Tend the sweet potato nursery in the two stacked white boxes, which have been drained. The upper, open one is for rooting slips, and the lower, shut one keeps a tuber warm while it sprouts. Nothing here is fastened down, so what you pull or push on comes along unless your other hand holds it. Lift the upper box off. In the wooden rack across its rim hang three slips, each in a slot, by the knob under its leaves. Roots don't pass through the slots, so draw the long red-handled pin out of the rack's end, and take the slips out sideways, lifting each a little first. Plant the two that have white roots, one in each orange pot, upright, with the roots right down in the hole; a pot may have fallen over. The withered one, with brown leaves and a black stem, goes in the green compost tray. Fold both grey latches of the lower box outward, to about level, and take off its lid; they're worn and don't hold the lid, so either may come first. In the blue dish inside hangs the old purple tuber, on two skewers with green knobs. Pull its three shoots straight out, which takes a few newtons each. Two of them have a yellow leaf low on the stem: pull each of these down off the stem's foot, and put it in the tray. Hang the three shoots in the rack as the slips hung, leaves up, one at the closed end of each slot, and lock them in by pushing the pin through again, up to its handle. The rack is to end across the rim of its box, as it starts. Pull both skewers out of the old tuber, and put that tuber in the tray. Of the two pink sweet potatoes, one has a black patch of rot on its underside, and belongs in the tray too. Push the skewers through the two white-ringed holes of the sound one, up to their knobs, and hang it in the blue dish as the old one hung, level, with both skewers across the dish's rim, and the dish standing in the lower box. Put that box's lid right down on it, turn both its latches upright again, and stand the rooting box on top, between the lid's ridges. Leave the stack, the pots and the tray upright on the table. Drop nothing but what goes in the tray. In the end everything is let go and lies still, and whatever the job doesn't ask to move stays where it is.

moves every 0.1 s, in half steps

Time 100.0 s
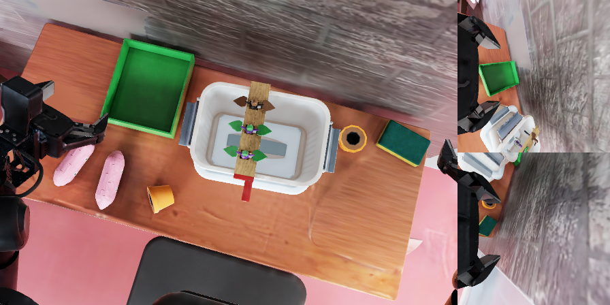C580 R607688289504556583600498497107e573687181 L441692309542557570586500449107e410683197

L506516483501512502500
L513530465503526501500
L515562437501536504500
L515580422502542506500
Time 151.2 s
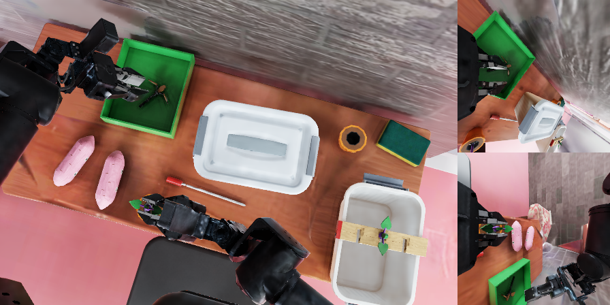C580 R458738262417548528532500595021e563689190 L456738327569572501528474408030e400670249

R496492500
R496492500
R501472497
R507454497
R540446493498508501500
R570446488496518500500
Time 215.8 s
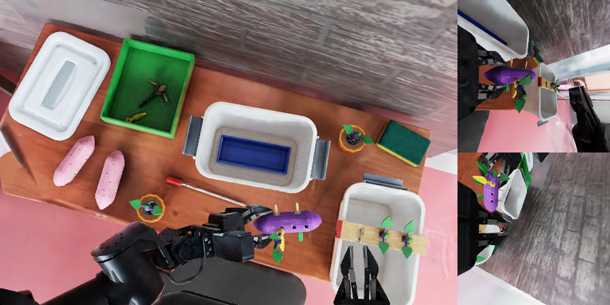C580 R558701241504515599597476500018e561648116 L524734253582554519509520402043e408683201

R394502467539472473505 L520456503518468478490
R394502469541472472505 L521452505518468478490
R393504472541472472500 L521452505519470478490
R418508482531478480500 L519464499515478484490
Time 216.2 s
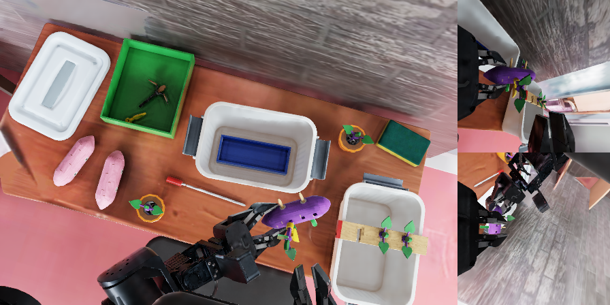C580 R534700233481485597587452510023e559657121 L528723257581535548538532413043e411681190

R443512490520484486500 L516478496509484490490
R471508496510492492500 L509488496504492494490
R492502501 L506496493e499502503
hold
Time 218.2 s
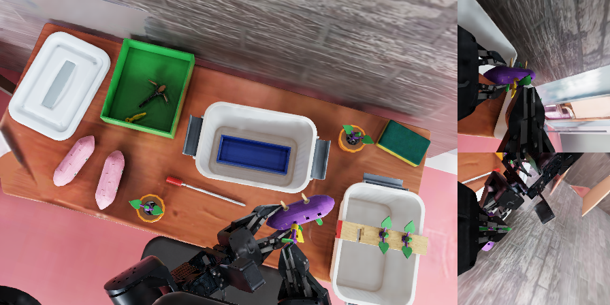C580 R528703242475481595585449512006e559666128 L530721256579530553543533416043e413681188

R497502499503502497495
R496502500504506494495
R495496493503504497495
R495492487
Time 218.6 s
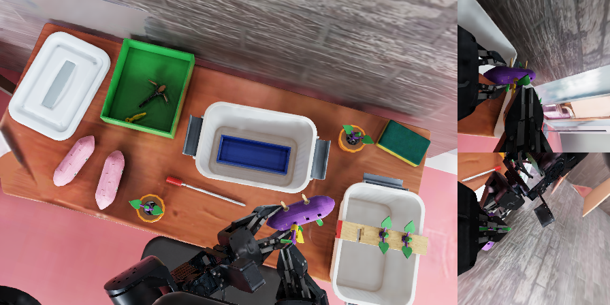C580 R528703241477479595584447509006e557666127 L530720256580530552543533416043e413681188

R494488483
R491488482e513484489 L498502505
R493490488e514488492 L496502506
R498498494
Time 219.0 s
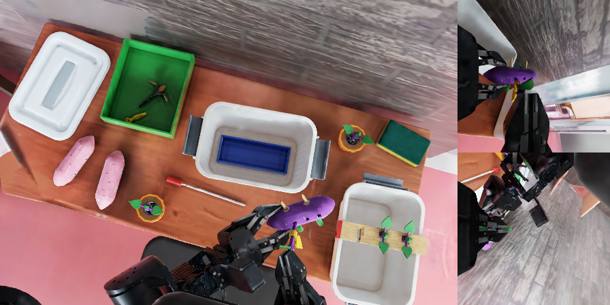C580 R527701239477479595584447509006e559664125 L530720256579530553543533416043e413681188

hold
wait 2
R494490485496496500495 L499506498494502502490
R491478469491492499495 L496512495491506504490
R496492491476476498495 L489538487475516514490
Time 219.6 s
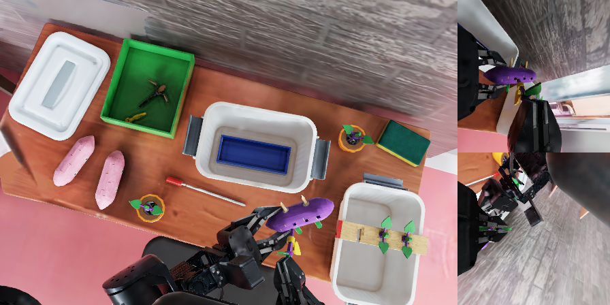C580 R526699237471485595583448517006e562660124 L529724254580537547538528412043e412682189

R505514519463462499495 L480566480462526523490
R513518540461458498495 L473576480458528524490
R514520548461456498495 L471584479458528524490
R513516551465456498495 L469592480460528524490
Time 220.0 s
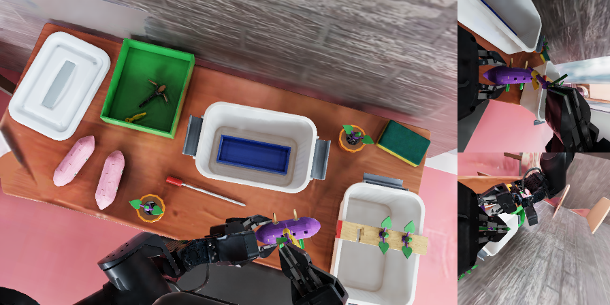C580 R527705243444513582573460556006e578658128 L524741247579561513515501401043e412684197

R513516553467458497495 L470594482462526523490
R510506537482476496495 L481572494478516515490
R506494521497490497495 L494550502494506507490
R500496506 L500538496
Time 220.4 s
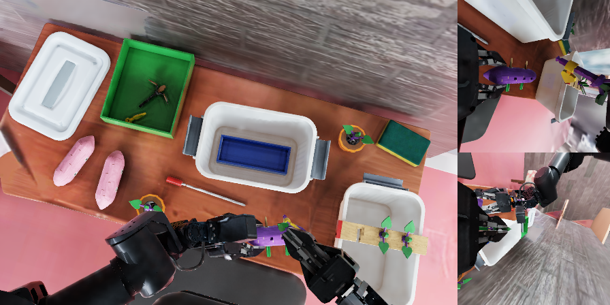C580 R529706249433523571563467570006e588660136 L520754246573568497506489401043e414686204

R501498504 L502534495
L504520499
L504506499
L506498498
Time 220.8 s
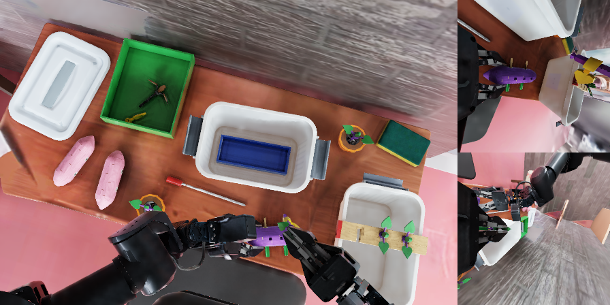C580 R529706249433523570563467571006e588660136 L520758246573569497506489401043e415687205

L505498496
L505498496
L504498499
L504498499
L504498499
L504498499
L504498499
L503500497
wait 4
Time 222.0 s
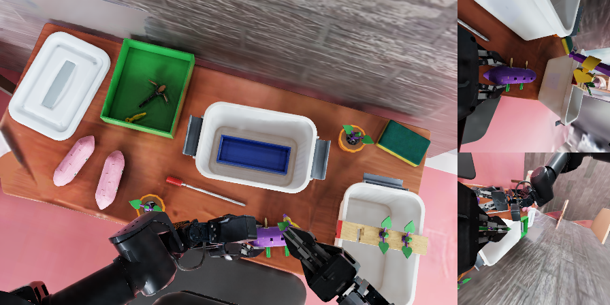C580 R529706249433523570563467571006e589660136 L520758245573568497506489401043e415687205

L502500499500500500518
L500500500500500500518
L500500500500500500516
L498500501500500500505
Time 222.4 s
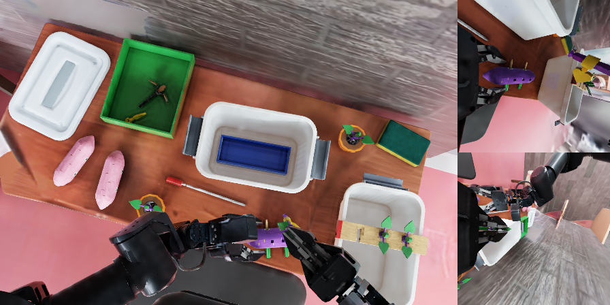C580 R529706249433523570563467571006e589660136 L521758245573568496506488401059e415687205

hold
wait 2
L490486502
L481470501
R501476504492490507495 L469448503
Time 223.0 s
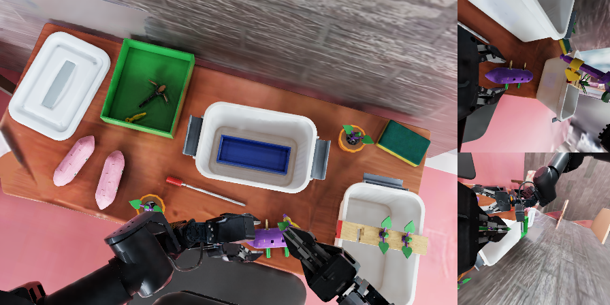C580 R529706249431523569562469572006e590660138 L519753245573568496506488401059e412686205

R502454510486482514495 L463432503
R508456522482470520495 L474414516499510492500
R509474529476462526495 L487404528498518484500
R517502540473460525495 L492400552502522482485
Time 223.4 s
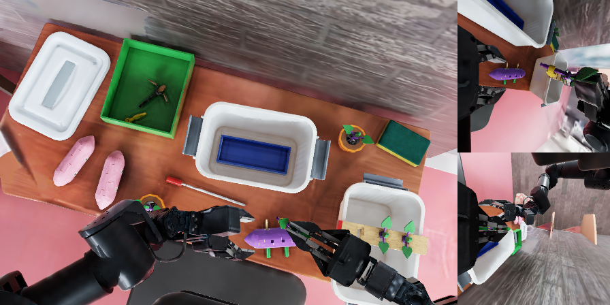C580 R529699251416520551550490586006e597661146 L515738247577563489498486401059e406683206

R517518545474462527495 L497398559501522480485
R516530543482472520495 L499398566503522480475
R510532537489482515495 L497400567503522480482
R504518522495492508495 L498422558503518484489
